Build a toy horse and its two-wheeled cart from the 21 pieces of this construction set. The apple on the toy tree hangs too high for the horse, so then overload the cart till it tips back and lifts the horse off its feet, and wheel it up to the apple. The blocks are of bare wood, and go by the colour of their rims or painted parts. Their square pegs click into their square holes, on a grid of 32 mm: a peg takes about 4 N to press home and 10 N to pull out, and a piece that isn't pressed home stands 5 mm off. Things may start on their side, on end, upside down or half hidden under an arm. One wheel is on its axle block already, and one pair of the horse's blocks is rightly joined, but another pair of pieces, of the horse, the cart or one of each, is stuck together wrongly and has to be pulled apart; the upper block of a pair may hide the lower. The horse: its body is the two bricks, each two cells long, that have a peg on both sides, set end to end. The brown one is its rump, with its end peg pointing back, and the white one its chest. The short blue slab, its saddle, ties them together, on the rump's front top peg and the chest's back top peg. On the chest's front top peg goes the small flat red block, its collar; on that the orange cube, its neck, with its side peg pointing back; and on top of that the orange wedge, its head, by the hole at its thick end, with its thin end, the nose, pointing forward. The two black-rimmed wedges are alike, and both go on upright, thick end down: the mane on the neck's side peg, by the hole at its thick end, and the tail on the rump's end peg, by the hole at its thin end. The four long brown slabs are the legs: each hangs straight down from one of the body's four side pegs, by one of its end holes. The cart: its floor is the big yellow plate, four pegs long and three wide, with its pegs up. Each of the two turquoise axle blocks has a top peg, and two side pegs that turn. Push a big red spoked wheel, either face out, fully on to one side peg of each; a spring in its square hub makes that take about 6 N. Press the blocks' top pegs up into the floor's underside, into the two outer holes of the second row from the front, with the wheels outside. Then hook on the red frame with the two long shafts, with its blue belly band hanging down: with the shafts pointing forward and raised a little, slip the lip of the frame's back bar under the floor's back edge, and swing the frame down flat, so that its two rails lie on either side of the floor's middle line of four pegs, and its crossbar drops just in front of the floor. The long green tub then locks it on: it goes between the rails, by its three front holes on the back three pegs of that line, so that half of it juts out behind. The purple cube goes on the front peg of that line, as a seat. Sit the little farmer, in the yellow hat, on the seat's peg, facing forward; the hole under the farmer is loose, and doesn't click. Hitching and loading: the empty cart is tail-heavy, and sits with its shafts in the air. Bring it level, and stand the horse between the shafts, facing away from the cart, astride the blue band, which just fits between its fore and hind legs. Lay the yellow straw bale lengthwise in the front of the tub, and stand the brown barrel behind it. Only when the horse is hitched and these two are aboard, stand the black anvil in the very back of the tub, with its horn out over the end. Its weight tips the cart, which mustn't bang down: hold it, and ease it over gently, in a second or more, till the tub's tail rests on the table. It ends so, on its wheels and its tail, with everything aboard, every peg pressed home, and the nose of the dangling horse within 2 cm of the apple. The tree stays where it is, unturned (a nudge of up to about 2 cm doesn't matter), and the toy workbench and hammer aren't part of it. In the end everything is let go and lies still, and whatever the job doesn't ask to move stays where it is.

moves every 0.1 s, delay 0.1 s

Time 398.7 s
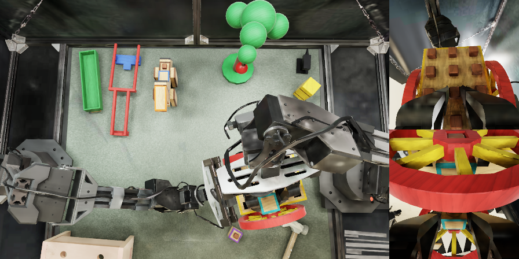C581 R531626236516586452403505476031 L531637246573435522528499404012

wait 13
R501497501
R501494501
R501494501
R500497501
R499500500
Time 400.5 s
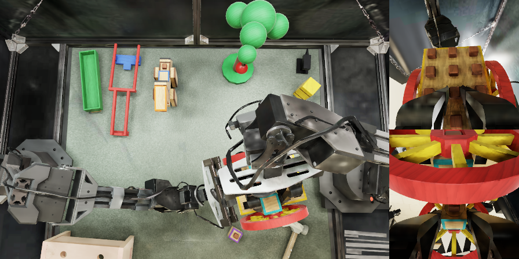C581 R531625236517586452403505476031 L531637246573435522528499404012

R499502500
R499503500
R500502501
hold
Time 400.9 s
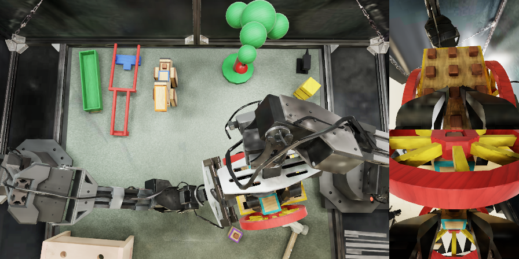C581 R531626236516586452403505476031 L531637246573435522528499404012

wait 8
R499502500
R500504500
R500505499
R500505499
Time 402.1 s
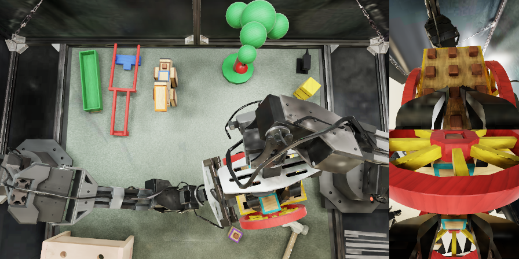C581 R531626236516586452403505476031 L531637246573435522528499404012

R500504499
R500505500
R499507500
R499508499
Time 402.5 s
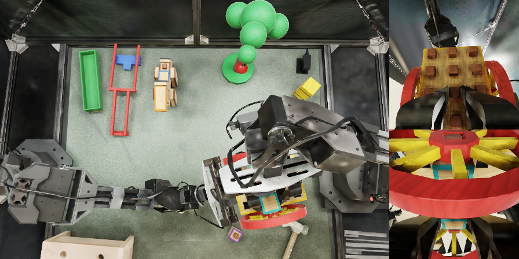C581 R531627236515586452403504476031 L532638246573436522528499404012

R498509500
R498511501
R498512501 L499498500
R497513501501501498490
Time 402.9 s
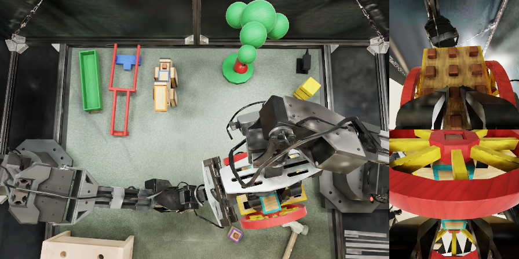C581 R532628236514586452403502476031 L532639246574436522528499404012

R497514501502501497490 L499496501
R496515502502500496490 L499495500
R496517503502500496490 L499496501
R500500500500500500490 L499495500
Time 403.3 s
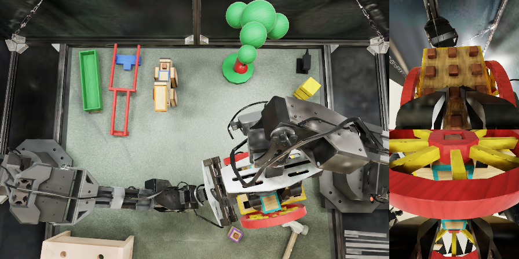C581 R532628236513587452403502477031 L532639246574437522528499404012

R500500500 L499495500
R499502500 L499495499
R499502500 L500496500
R499500500 L500497500
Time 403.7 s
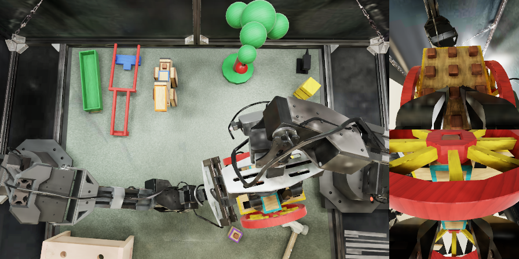C581 R532628236513587452403501477031 L531639246574436522528499404012

R499498499 L500496500
R499496500 L500497501
R498495499500500500490 L500498501
R498495499
R498495499
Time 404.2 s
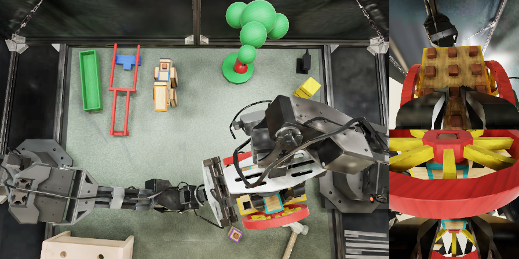C581 R532627236513587452403501476031 L531637246573435522528499404012

R497495499 L501502500
R497494498499499500490 L501504500
R497497499 L501504500
R496499498 L501505500
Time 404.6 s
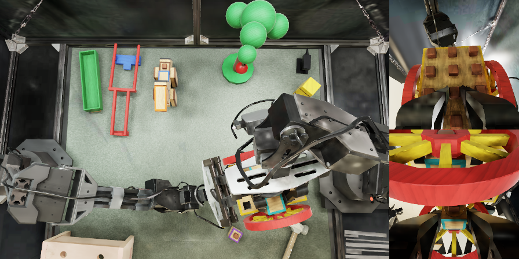C581 R533624236513587452403501476031 L531637246572435522528499404012

R496501499 L501504500
R496501499 L501504500
R497501499 L501504500
R497501499 L500503500
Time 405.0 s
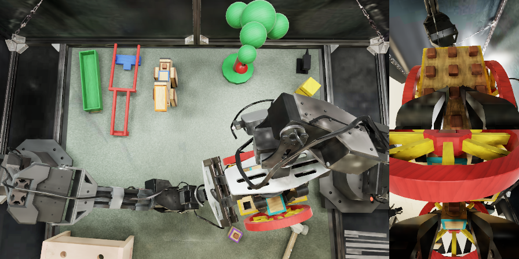C581 R532624236513587452403501476031 L531637246573435522528499404012

R497501499 L501504500
L500503501
L500503500
L500503500
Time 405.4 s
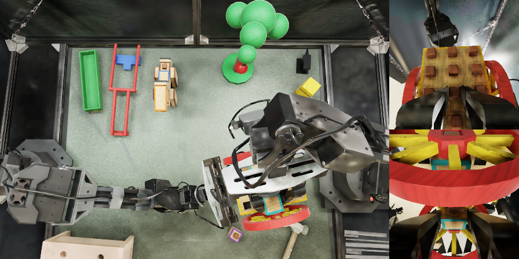C581 R532625236513586452403501476031 L531637246573435522528499404012

L500502501
L500503500
L500502500
L500503501
L500503500
L500502501
hold
hold
L501502500
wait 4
R499499500500501499490
R497499499500501497490
R498501501
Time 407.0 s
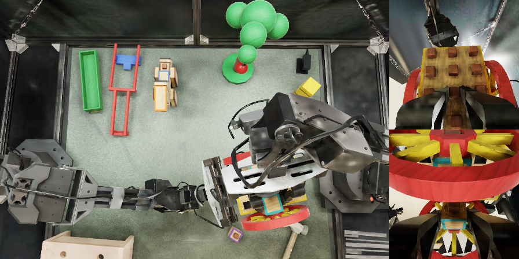C581 R531624236514586451403503477031 L531638246573435522528499404012

R499503501
R500504501
R500505501
R500505501
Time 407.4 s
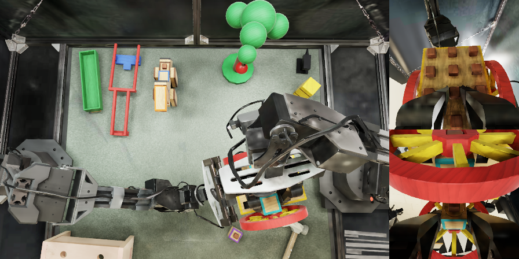C581 R531625236514586451403503477031 L531638246573435522528499404012

R501504501
R501503501
R501503501
R501502501
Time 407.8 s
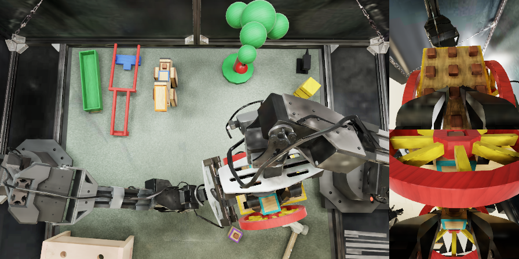C581 R531625236515586451403504477031 L531638246573435522528499404012

hold
hold
hold
hold
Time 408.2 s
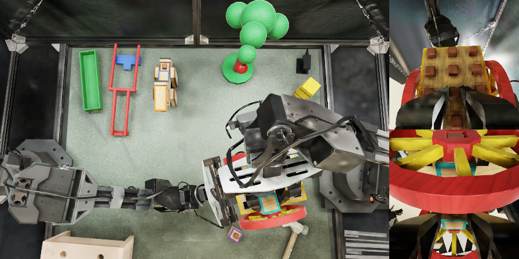C581 R531626236515586451403504477031 L531638246573435522528499404012

hold
R501498502
R501495503
R500497502
R499500501
R499502501
R499503501
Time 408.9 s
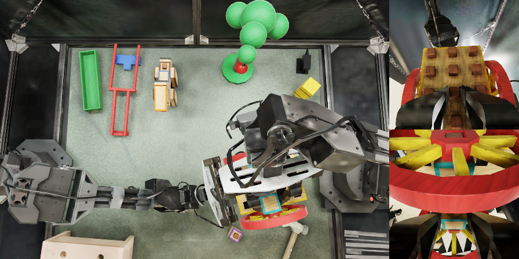C581 R531626236516586452403504476031 L531638246573435522528499404012

hold
hold
R500498501
R501498502
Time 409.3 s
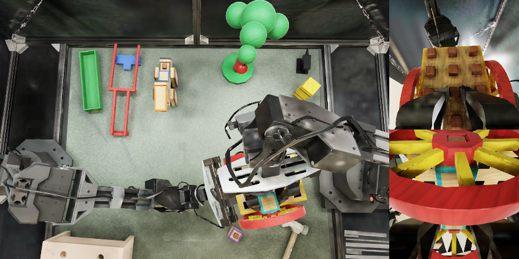C581 R531627237515586452403504477031 L531638246573435522528499404012

R501498501
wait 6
R499502500
R500503500
R500504500
R500505500
R500505500
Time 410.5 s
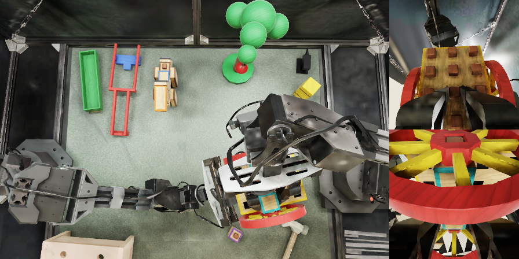C581 R531627236515586451403504477031 L532638246573435522528499404012

R500506500
R500507500501500499490
R500507501
R500507502
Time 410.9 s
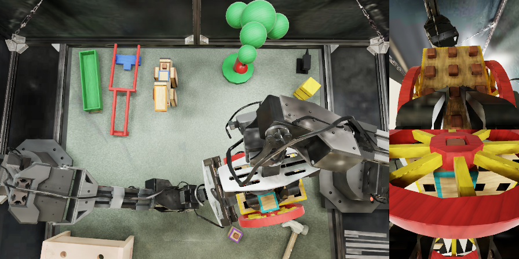C581 R531628237515586451403504477031 L532638246573435522528499404012

R499509502501500499490
R498511502502500498490
R498511503502500498490
R498512502502500498490 L499498499
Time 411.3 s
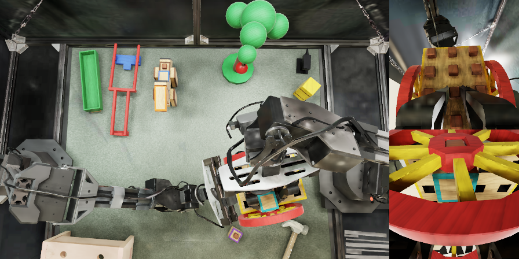C581 R531630237515587452403504478031 L532638247573436522528499404012

R498513503502500497490 L499499498
R498514502502500497490 L499498499
R497515503502500496490 L499497498
R496517503502500496490 L499497498
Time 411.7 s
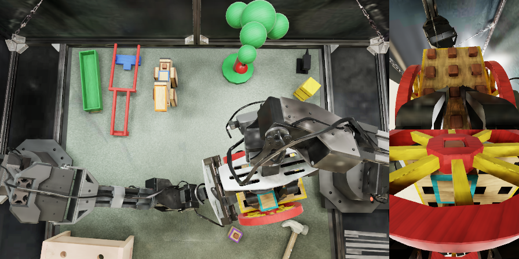C581 R531630237514587452403504478031 L532638247573436522528499404012

R496518504502501496490 L499497498
R496520504502501496490 L499497499
R496521504503500495490 L499496498
R496522505503501495490 L499496498
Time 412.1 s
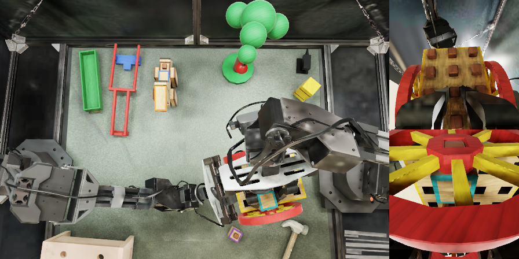C581 R531631237514587453403503478031 L532639247574436522528499404012

R500500500500500500490 L499496498
R500500500 L499495498
R500502500 L499494499
R499503501 L499496499
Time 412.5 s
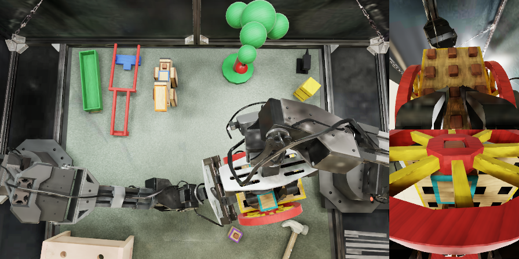C581 R531631237513587452403503478031 L532639247574436522528500404012

R499507502501501498490 L499496500
R498510503502502498490 L499496500
R498513503502503497490 L499497500
R498512503501503497490 L499496500
R498513504499502496490 L499497500
